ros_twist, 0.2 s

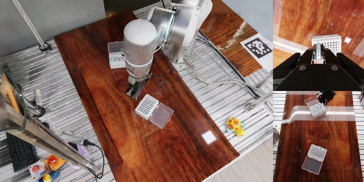R 425 197 166, 1 1 -100, -93 -37 -1, 9. Camera 633 541 1001, -23 -39 -89, -88 48 2

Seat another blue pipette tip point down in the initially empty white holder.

twist: {linear: {x: -0.040, y: -0.272, z: -0.004}, angular: {x: -0.01, y: 0.01, z: -0.50}}
gripper: {position: 0.000}
